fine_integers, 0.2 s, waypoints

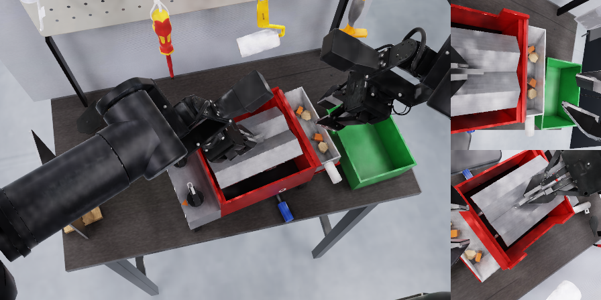R 462 -222 233, 22 45 -87, 90 -44 1, 35. L 467 -78 177, 9 -56 -82, -98 -18 1, 6. Camera 142 44 953, 38 -10 -92, -25 -97 0
46212,-22156,23255,-23765,-14813,-6387,3532,46731,-7819,17684,20566,-17138,6326,615

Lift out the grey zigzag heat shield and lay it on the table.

46231,-22146,23269,-23750,-14836,-6399,3630,46661,-6555,20700,21369,-16282,6799,0
